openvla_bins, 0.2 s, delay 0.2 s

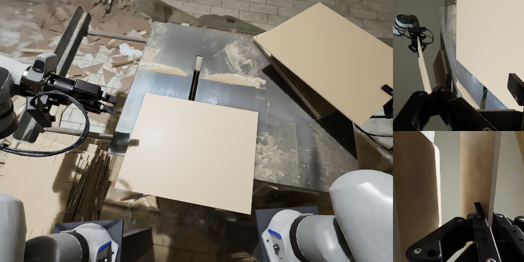R 592 -130 634, -60 -74 30, 3 -40 -92, 7. L -240 -73 596, 92 27 30, -37 30 88, 70. Camera 676, 3 -38 -92

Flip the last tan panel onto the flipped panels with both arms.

106 127 116 128 122 113 1 134 119 121 127 135 123 204
